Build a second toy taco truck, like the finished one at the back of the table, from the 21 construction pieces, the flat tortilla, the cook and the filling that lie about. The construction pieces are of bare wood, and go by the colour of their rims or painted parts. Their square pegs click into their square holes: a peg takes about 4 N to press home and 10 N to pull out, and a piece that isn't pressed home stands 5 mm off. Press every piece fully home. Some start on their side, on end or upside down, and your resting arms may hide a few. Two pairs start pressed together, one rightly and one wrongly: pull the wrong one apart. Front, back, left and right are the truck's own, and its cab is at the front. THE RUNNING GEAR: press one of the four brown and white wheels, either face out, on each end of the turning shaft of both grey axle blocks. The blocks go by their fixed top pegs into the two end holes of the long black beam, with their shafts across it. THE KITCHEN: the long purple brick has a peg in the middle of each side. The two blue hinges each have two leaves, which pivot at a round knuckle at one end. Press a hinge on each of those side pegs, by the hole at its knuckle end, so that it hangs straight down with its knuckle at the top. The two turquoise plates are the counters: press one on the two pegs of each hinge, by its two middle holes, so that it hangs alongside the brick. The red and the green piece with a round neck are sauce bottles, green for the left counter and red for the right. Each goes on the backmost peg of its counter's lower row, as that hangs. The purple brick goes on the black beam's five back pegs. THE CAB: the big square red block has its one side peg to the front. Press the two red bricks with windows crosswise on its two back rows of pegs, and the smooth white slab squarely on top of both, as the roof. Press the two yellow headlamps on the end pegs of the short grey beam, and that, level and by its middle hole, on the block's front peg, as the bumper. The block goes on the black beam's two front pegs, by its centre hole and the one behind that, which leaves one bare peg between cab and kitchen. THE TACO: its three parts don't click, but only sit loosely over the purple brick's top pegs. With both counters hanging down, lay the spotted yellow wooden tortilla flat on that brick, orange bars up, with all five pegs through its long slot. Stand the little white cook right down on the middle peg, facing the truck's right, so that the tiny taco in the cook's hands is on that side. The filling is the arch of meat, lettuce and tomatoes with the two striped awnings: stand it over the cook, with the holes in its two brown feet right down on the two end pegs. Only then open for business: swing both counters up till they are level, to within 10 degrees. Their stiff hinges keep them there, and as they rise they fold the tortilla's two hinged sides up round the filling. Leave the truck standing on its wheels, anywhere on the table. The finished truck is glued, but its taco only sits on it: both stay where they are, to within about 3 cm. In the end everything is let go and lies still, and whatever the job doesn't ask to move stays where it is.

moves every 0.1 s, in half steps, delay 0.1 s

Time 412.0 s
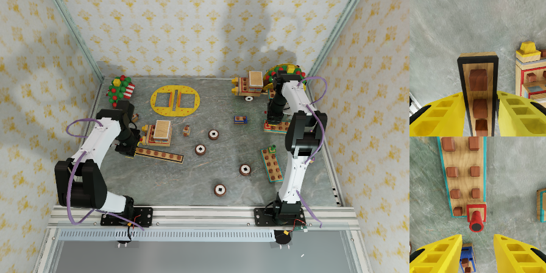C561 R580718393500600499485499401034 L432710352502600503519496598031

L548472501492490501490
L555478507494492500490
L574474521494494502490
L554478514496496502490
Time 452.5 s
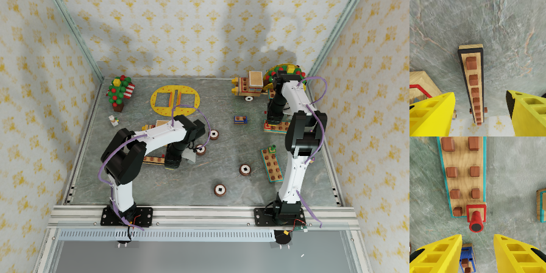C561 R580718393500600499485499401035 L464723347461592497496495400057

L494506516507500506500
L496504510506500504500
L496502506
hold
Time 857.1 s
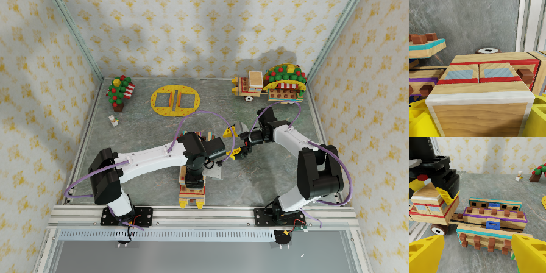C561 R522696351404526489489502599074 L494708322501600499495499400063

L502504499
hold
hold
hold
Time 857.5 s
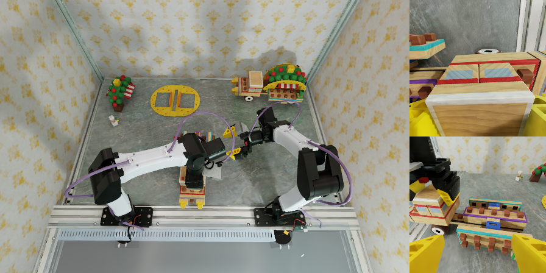C561 R522696351404526489489502599074 L494708322501600499495499400063

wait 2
L500506500499500503490
L500512500498500505490
L500518500497500508490
L500522500495500509490
L500520500495500509490
L500520500495500509490
L500524500496500510490
L500528500494500511490
L500526500496500510490
L500524500496500510490
L500520500497500508490
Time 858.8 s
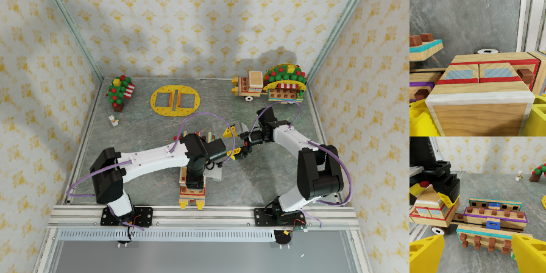C561 R522696351404526489489502599074 L494710321500600498495498400063

L498520501497500508490
L498520501497500508490
L498520501497500508490
L498518501497500508490
L498510501498500505490
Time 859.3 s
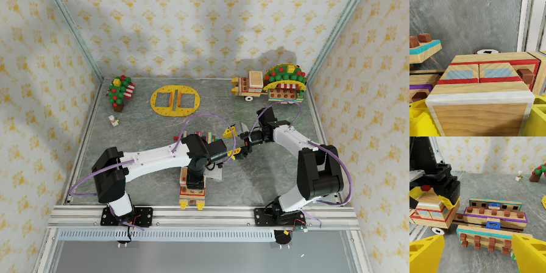C561 R522696351404526489489502599074 L494711321499600498495498400063

L498510501
L497508499
L497508499
L497506499
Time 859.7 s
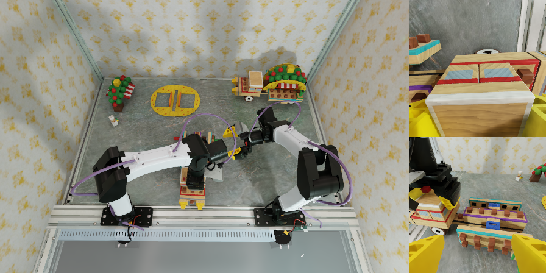C561 R522696351404526489489502599074 L494711321498600498495497400063

L497506499
L497504499
L496502500
hold
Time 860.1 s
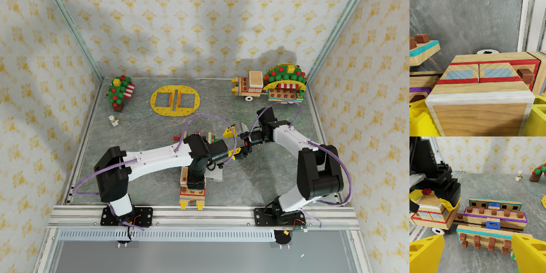C561 R522696351404526489489502599074 L494712322497600498495498400063

L496500495
L496500495
L496500495
L496500495
L496500495
L492510492497500503490
L492520491
L489528489494500507490
L486536488493500509490
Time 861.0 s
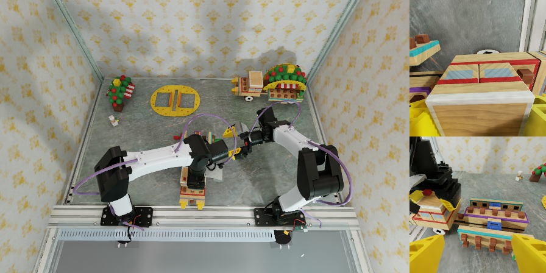C561 R522696351404526489489502599074 L494712322497600498495498400063

L484546487493500514490
L480554484491500515490
L481552486490500513490
L482548488491500508490
L483550485494500511490
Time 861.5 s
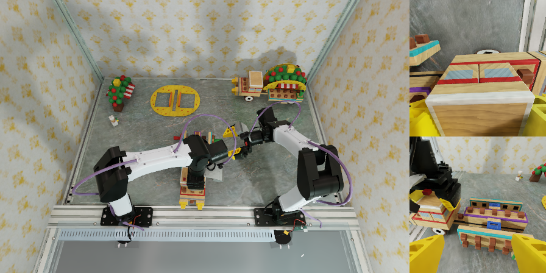C561 R522696351404526489489502599074 L494712322498600498495498400063

L485550485497500514490
L488550488495500519490
L487550490494500522490
L487550490490500522490
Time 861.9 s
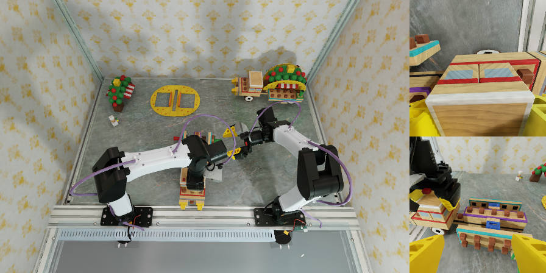C561 R522696351404526489489502599074 L494712321498600498495498400063

L483550492486500519490
L481548491487500514490
L480548489487500510490
L487536490492500508490
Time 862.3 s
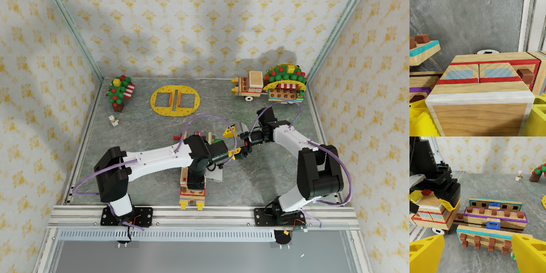C561 R522696351404526489489502599074 L494712321497600498495498400063

L496518495497500503490
L498508496499500503490
L499500498500500500490
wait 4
L497500499500500500514
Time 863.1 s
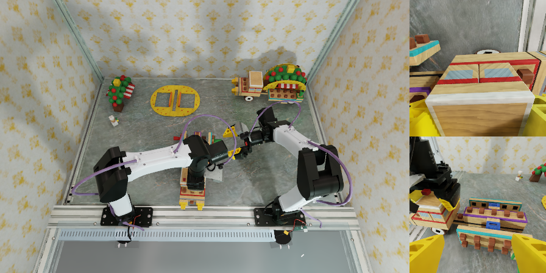C561 R522696351404526489489502599074 L494712321497600498495498400063

L497500499500500500509
L497502499500500500508
hold
L503496501
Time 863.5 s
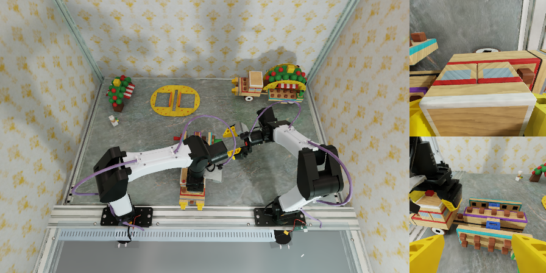C561 R522696351404526489489502599074 L494713321496600498495498400072

L503496501
L503496501
L503474501
L503452503
L505430502
L505416502
L493416520505486496500
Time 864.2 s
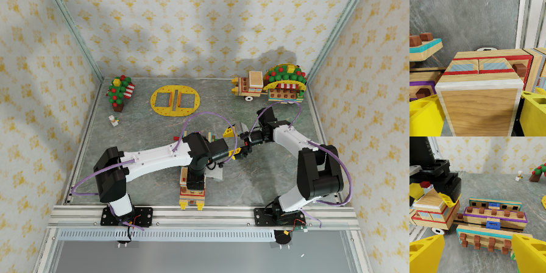C561 R522696351404526489489502599074 L495707321497600498495498400072

L481418536507472495500
L472430562509460492500
L468438579512454488500
L473452564511464491500
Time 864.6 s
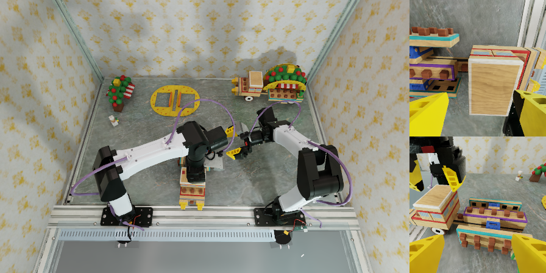C561 R522696351404526489489502599074 L494698327500600499507499400072

L476454567515464489510
L477452575518462486510
L479456569519468488506
L479456578520464485500
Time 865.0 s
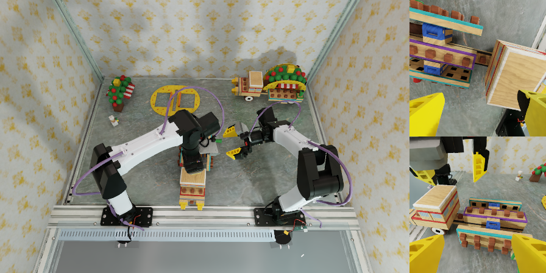C561 R522696351404526489489502599074 L490695336503600501525500403081

L482456586522462484500
L485460578522468484500
L487462588525464483500
L490466595526462485500
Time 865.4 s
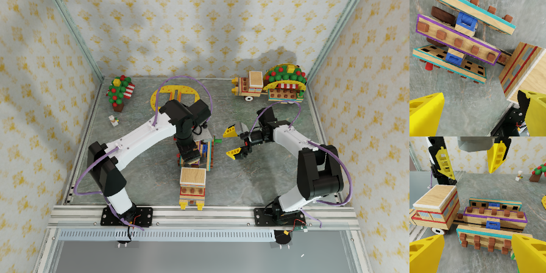C561 R522696351404526489489502599074 L485693345505600504541502409082

L494466587526468485500
L493468601528464484500
L492478605526462485500
L495480596525466487500
